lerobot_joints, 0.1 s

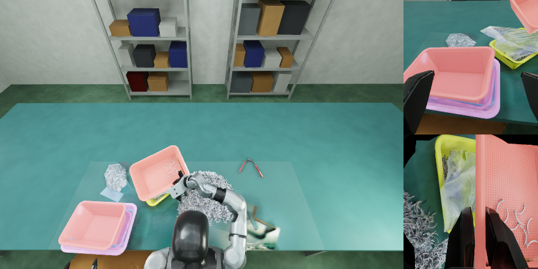R joints -110 -30 58 7 16 26 60, 306 126 264, 20 67 -71, 63 47 62, 9. L joints 76 22 97 4 -76 21 -81, -27 397 319, 95 16 -27, 15 -99 -6, 82. Camera -75 -26 1082, 66 3 -75, 4 -100 0
{"right_j1.pos": -110.3, "right_j2.pos": -29.7, "right_j3.pos": 57.6, "right_j4.pos": 7.4, "right_j5.pos": 16.4, "right_j6.pos": 25.5, "right_j7.pos": 59.6, "right_grip.pos": 11, "left_j1.pos": 75.9, "left_j2.pos": 21.6, "left_j3.pos": 96.9, "left_j4.pos": 3.8, "left_j5.pos": -76.3, "left_j6.pos": 20.7, "left_j7.pos": -80.6, "left_grip.pos": 100}

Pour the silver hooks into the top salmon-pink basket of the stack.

{"right_j1.pos": -121.4, "right_j2.pos": -24.7, "right_j3.pos": 64.7, "right_j4.pos": 12.9, "right_j5.pos": 8.1, "right_j6.pos": 23.0, "right_j7.pos": 71.1, "right_grip.pos": 0, "left_j1.pos": 75.9, "left_j2.pos": 21.6, "left_j3.pos": 96.9, "left_j4.pos": 3.8, "left_j5.pos": -76.3, "left_j6.pos": 20.7, "left_j7.pos": -80.6, "left_grip.pos": 100}
